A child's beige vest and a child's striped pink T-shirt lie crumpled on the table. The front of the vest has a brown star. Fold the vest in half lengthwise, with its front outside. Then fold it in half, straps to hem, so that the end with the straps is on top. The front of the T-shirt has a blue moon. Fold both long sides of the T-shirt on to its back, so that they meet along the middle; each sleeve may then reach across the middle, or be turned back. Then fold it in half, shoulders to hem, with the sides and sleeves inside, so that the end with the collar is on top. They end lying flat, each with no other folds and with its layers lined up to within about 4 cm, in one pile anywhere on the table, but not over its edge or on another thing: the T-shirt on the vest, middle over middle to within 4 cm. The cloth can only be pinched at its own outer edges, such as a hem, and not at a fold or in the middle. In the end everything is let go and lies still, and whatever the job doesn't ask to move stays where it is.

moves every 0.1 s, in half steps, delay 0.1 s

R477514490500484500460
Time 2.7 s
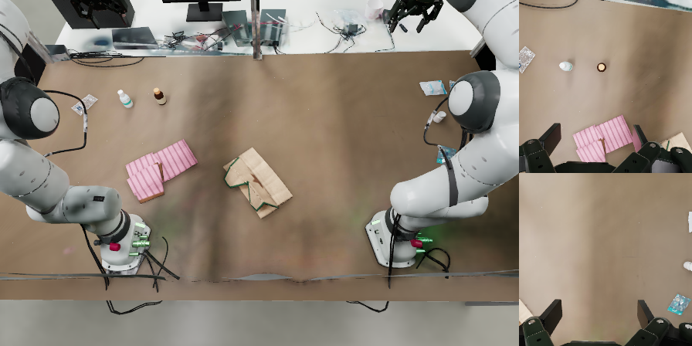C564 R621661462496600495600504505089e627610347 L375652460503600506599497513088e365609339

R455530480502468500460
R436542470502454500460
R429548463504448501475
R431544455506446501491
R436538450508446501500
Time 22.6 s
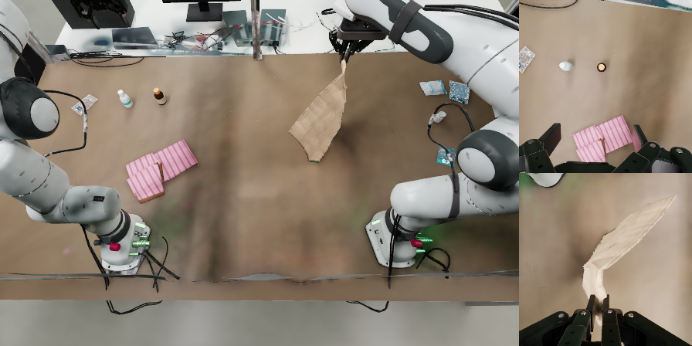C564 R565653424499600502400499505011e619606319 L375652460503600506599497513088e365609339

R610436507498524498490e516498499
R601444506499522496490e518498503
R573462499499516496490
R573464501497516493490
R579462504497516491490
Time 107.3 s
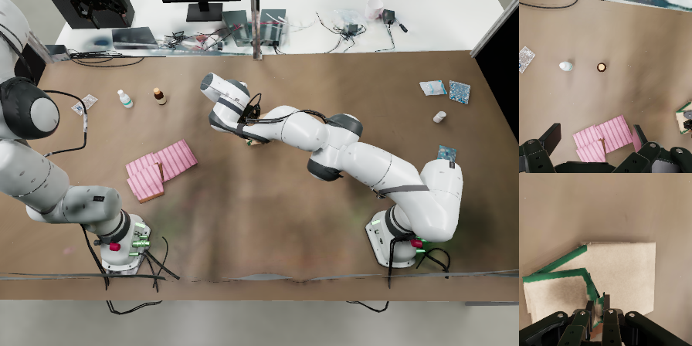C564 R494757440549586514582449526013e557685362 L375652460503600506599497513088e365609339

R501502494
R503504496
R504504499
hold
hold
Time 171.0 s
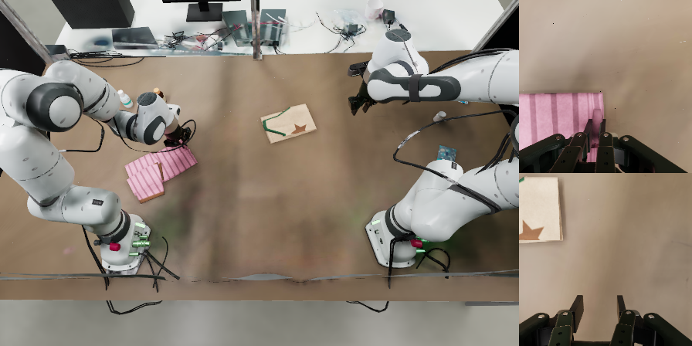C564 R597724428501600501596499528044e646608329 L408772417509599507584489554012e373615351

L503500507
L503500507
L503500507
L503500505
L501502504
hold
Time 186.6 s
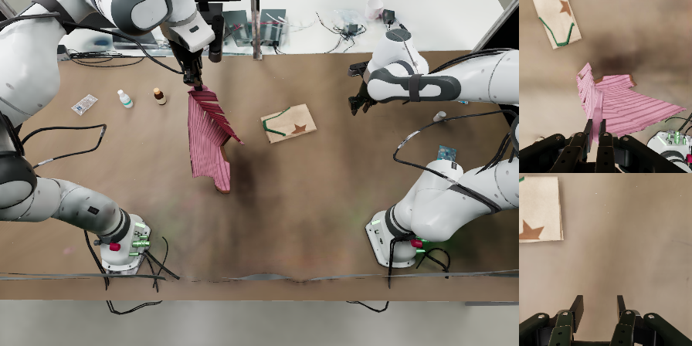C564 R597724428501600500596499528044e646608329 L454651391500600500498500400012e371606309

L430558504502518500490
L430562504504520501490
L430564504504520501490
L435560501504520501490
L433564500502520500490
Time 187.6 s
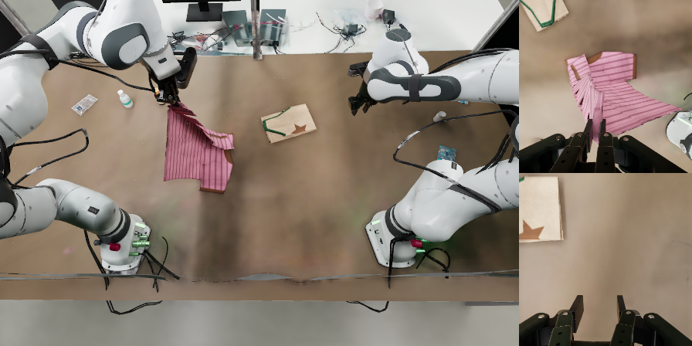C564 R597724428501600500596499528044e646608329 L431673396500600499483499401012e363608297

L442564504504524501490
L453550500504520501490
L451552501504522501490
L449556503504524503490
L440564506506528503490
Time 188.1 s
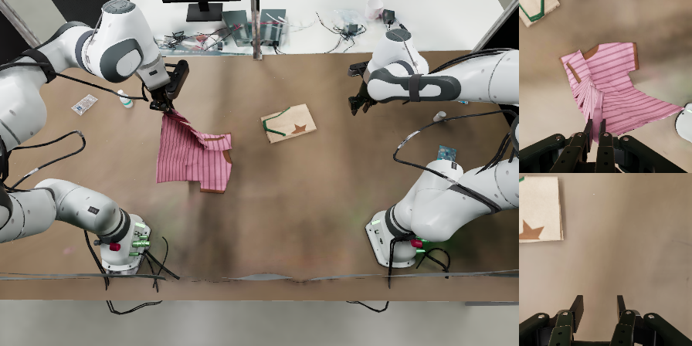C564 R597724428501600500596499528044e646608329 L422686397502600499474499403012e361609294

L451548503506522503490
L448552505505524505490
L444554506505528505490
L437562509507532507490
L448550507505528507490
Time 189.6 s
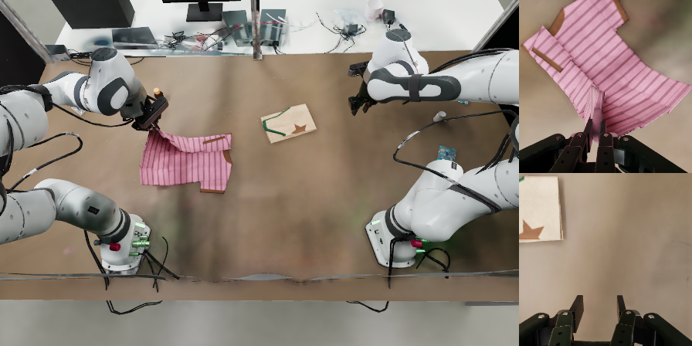C564 R597724428501600500596499528044e646608329 L397720402504600500442502419012e357608297

L449576521501544508490
L460560517501536508490
L458562519501538508490
L456566521501542508490
L454568520501544506490
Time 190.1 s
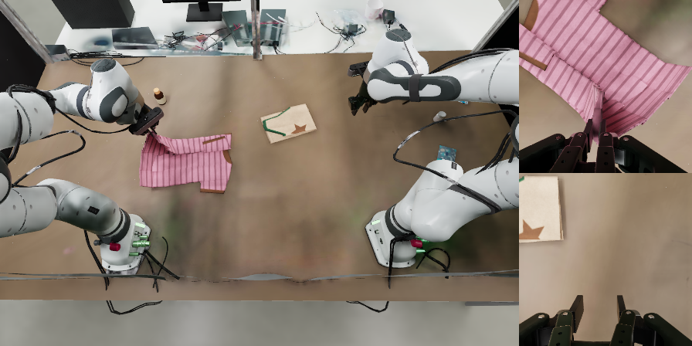C564 R597724428501600500596499528044e646608329 L390730404503600501430503429012e358607303

L447578521499548506490
L445584523499550508490
L454572520499546508490
L456574521499548508490
L455576523501552508490
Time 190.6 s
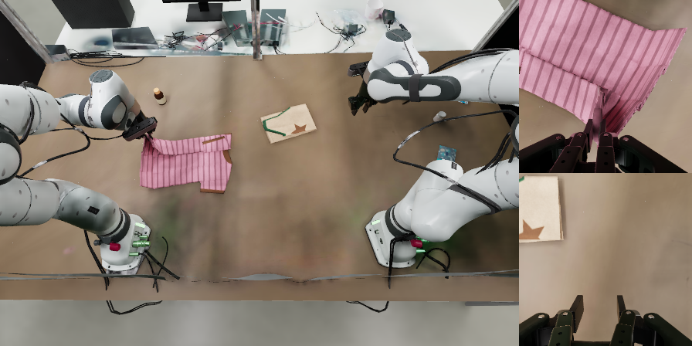C564 R597724428501600500596499528044e646608329 L380744407504600501415503448012e359606315

L462564520501546508490
L462572518499546508490
L462578518499550508490
L469574517499546506490
L473580517497544506490
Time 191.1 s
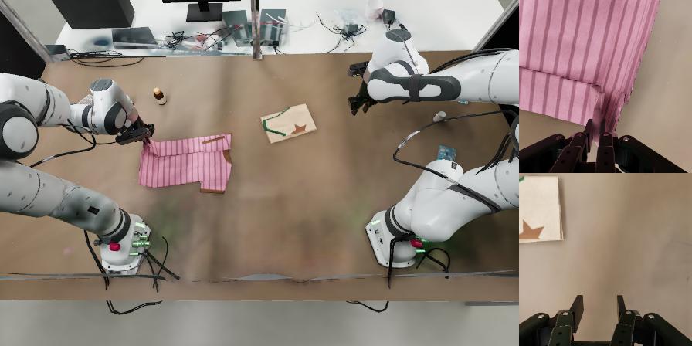C564 R597724428501600500596499528044e646608329 L372756410502600501405502469012e362607327

L479582517496538509490
L491562517497532504490
L493552517496528501490
L495544519496528499490
L497530518498526498490e461516548
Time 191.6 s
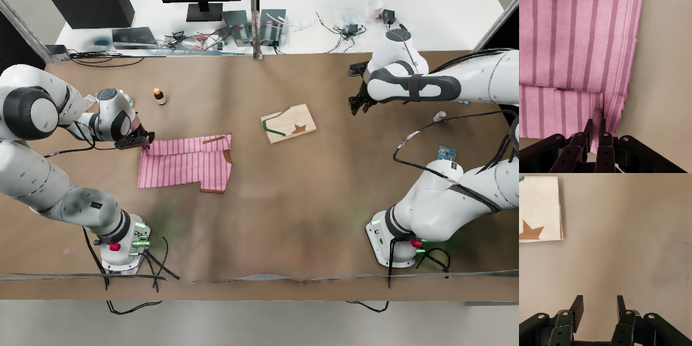C564 R597724428501600500596499528044e646608329 L368767410499600500402499480012e364609339

L499522518498522498490e463514536
L505516515498520498520
L512512514498516498520
L518508513498516498520
L520506512500516500510
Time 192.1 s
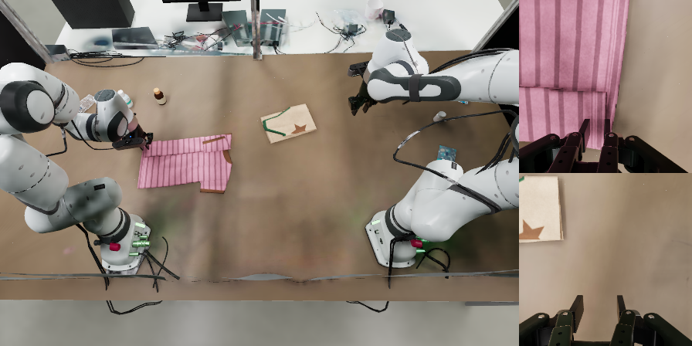C564 R597724428501600500596499528044e646608329 L365769411500600500401500483031e361610342

L520506512500516500500
L514506511498512500500
L509506508498508498500
L504506503
L500506498
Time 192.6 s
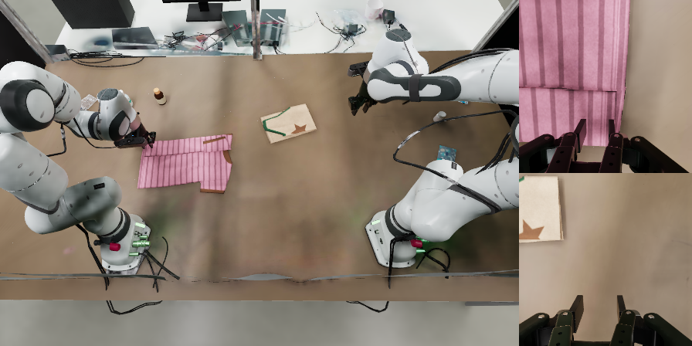C564 R597724428501600500596499528044e646608329 L368769413500600501401500489031e360611343

L501504496
L503502494
L507454493499494506512
L503452496501494506512
L498452498501494506511
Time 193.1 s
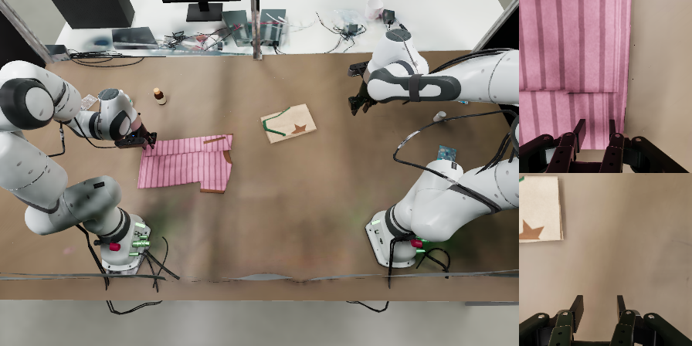C564 R597724428501600500596499528044e646608329 L370769413501600499400501491043e360611344

L491460496503494507500
L487472492503492505500
L487478492502492502500
L490482490502492502500
L490482490502494502500
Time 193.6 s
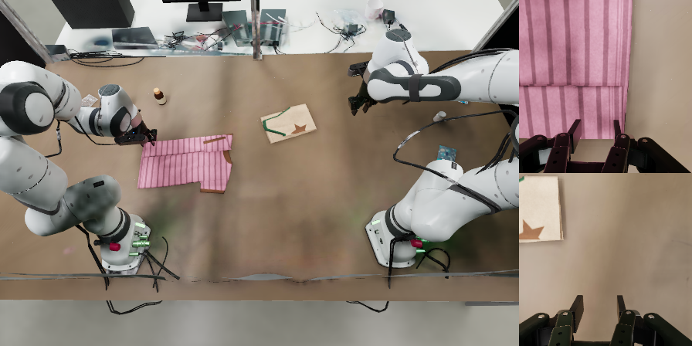C564 R597724428501600500596499528044e646608329 L369766413500600499401500490043e362610340

L492486490
L494490491
L497496493
hold
hold
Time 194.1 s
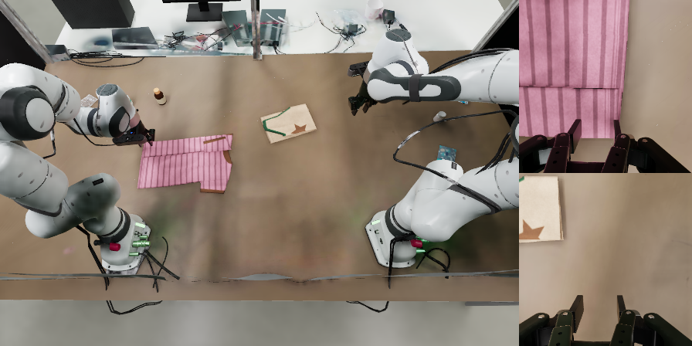C564 R597724428501600500596499528044e646608329 L368764412498600500401498488043e364609337

L503502505
L503502505
L503502505
L505502505
L505502505
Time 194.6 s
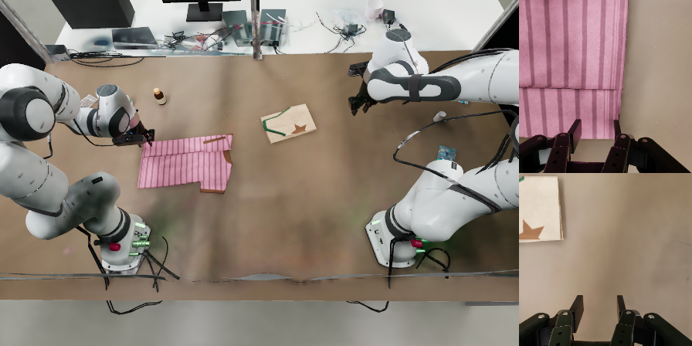C564 R597724428501600500596499528044e646608329 L368763412498600500401498488043e364609337

L503502505
L503502505
L503502505
L503502505
L503502505
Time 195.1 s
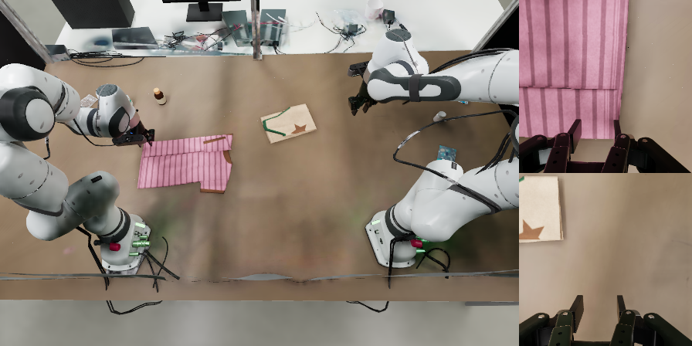C564 R597724428501600500596499528044e646608329 L368763412498600500401498488043e364609337

L503502505
L503502505
L503502505
L502502502
hold
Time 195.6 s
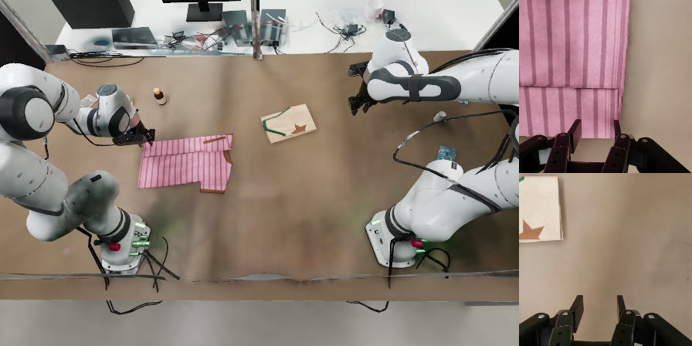C564 R597724428501600500596499528044e646608329 L368764412499600500401499488043e363609337

hold
hold
hold
hold
L517486487500486502500
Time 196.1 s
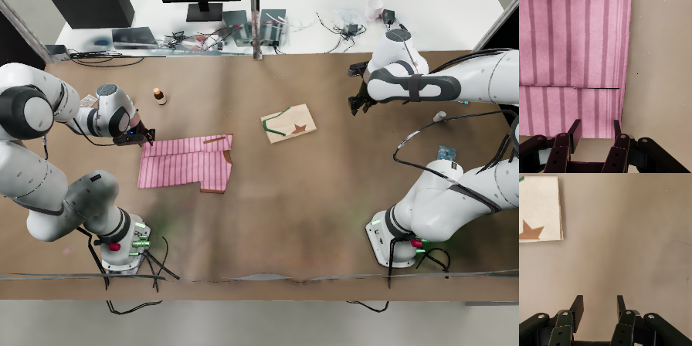C564 R597724428501600500596499528044e646608329 L369764412499600500401499488043e363609337

L535474472502470500500
L550462460502458502500
L548450446501454506500
L543444439500452510500
L538442436502450513500e594494362
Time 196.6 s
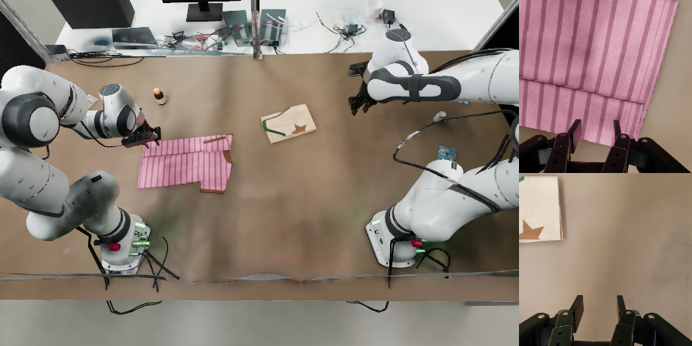C564 R597724428501600500596499528044e646608329 L379761409505600499405504468043e369608333

L538446438504448513500e577500363
L539452440505448509500
L541460440503448505500
L539464442504448503500
L541472442504448503500
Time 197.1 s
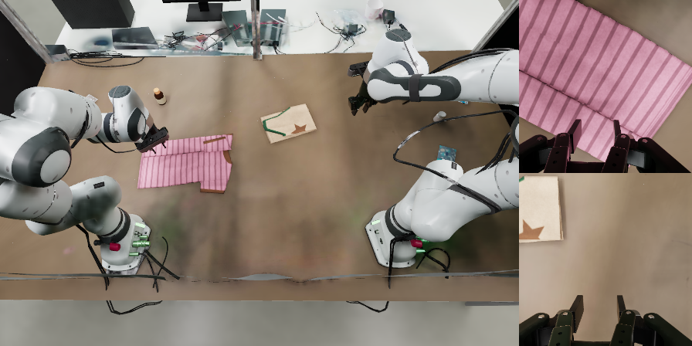C564 R597724428501600500596499528044e646608329 L389754400501600499421500439043e381608316

L543476443504448503500
L547482441504448503500
L547488441504448503500
L547492443504448503500
L544496445504450503500
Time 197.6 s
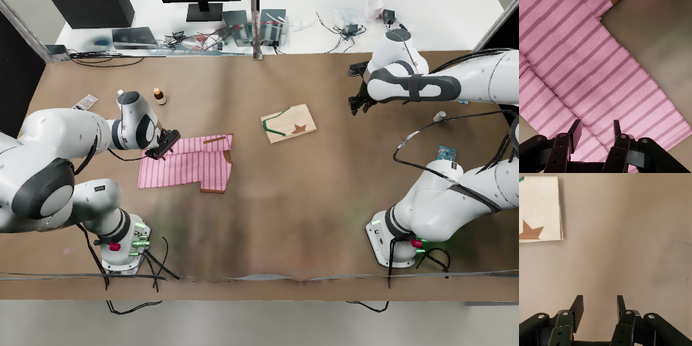C564 R597724428501600500596499528044e646608329 L401753391502600498448500415043e385610304

L544500445504450503500
L546504445506450503500
L546508447506448503500
L546512447506448503500
L541514454506452503500
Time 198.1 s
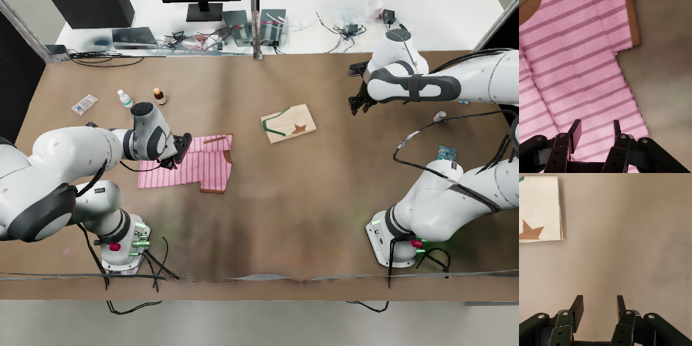C564 R597724428501600500596499528044e646608329 L413756382502600498478498402043e388612297

L533512461506458503500
L525510472506464501500
L515502484506476501500
L512500488506480501500e511516459
L512500490506482499500e513518460
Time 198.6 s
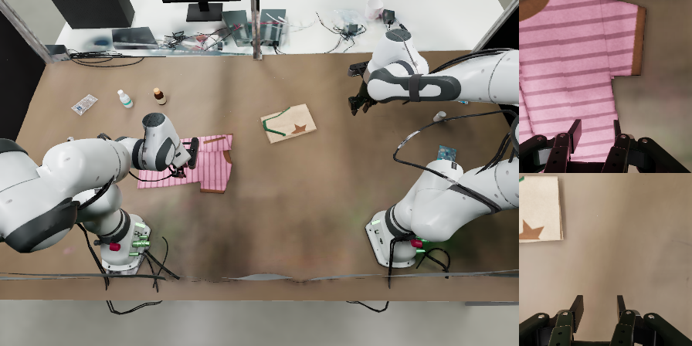C564 R597724428501600500596499528044e646608329 L418759376501600498498498400043e390613294

L514500492506482499500
L511498496508484501500
L510496500508484501500
L510496500506484501500
L512496500506484501500
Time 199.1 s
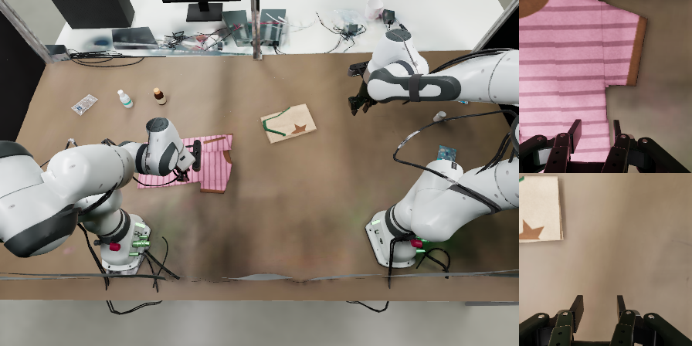C564 R597724428501600500596499528044e646608329 L421761373501600498507498400043e391614293

L508494503506488499500
L505494507506492499500
L500492510506494499500
L498492510506496499500e510516465
L498492510506496499500e510516465
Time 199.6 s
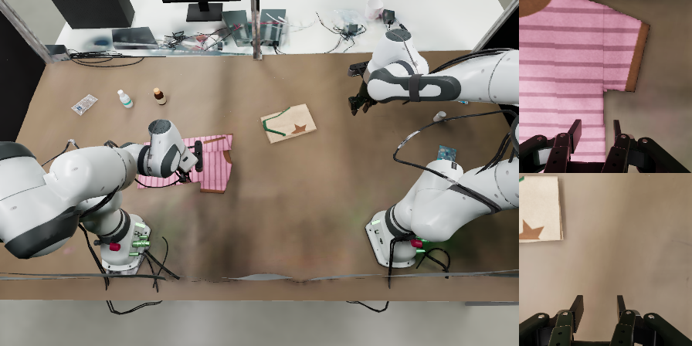C564 R597724428501600500596499528044e646608329 L423761372501600498512498401043e392614292

L498490510506498501500
L496490509506500501500
L497492506
L498496500
hold
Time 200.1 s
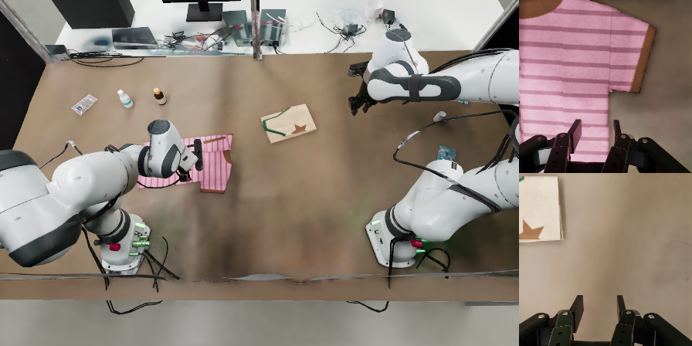C564 R597724428501600500596499528044e646608329 L423760374501600501515501401043e393616289

L501500496
L501502494
L501502494
L503502496
L501502496
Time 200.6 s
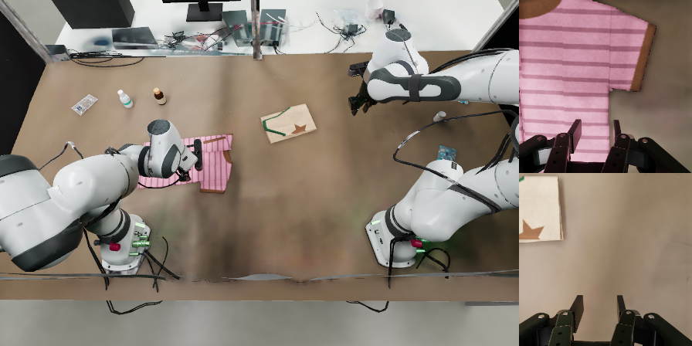C564 R597724428501600500596499528044e646608329 L422760374500600501513501401043e394617288

L501502496
L501502496
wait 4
L502522490486500498500
L503538484476500496500
L505542485474500497500
L509542494480500496500
L517536505489502496500
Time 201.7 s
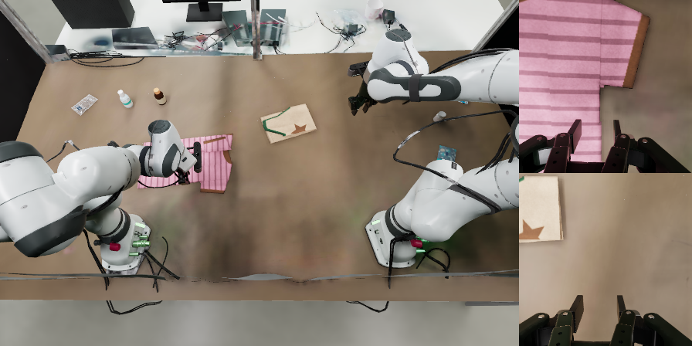C564 R597724428501600500596499528044e646608329 L421765370501600492515492401043e394614297

L521532508
L519524507
L517518509e508498544
L514516511e513504531
L512516512
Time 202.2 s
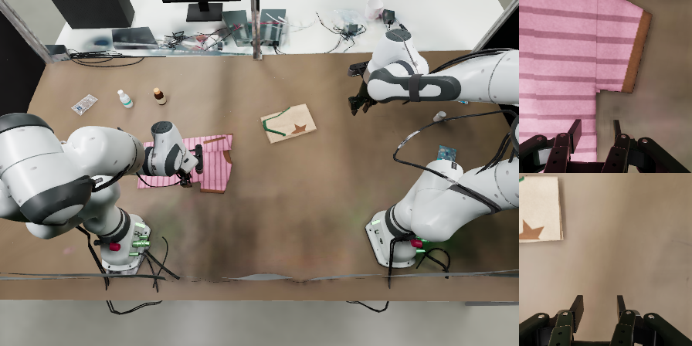C564 R597724428501600500596499528044e646608329 L422770369502599489514489402043e395613308

L514512513
L514512513
L516512513
L516510515
L500500500500500500500
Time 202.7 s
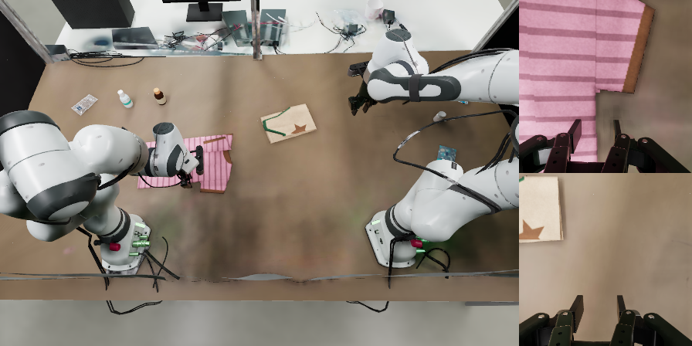C564 R597724428501600500596499528044e646608329 L421772369501599488514488402043e397613310

hold
L500488500
L498490500
L498492500e493498493
L498496500
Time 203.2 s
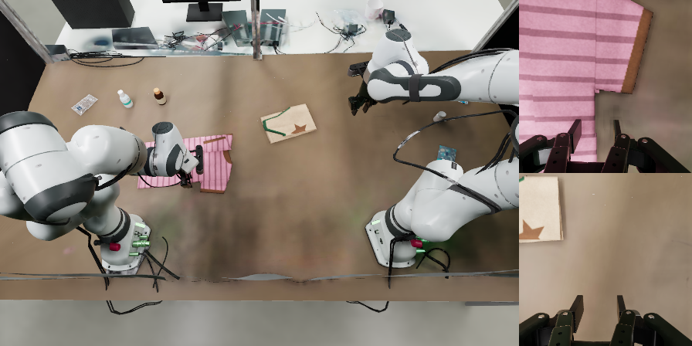C564 R597724428501600500596499528044e646608329 L422771369502599488514488402043e396613309

hold
hold
hold
hold
L501500506
L504498511504502503500
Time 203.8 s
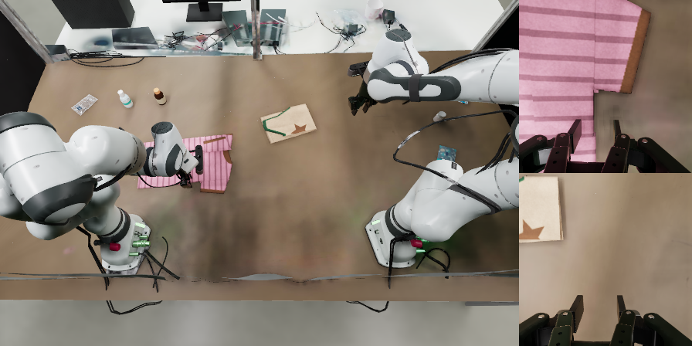C564 R597724428501600500596499528044e646608329 L422771369502599488513488402043e396613309

L506498511
L509500516
L515500521
L515500521
L513502521
